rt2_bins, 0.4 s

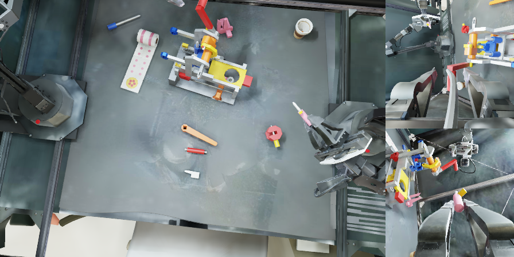R -23 -236 245, 57 82 8, 13 -18 97, 11. L 219 76 306, -40 -79 -45, 7 47 -88, 41. Camera -196 22 919, 19 1 -98, 9 -100 1

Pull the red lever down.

0 128 128 128 128 128 128 255 142 125 124 116 131 123 77
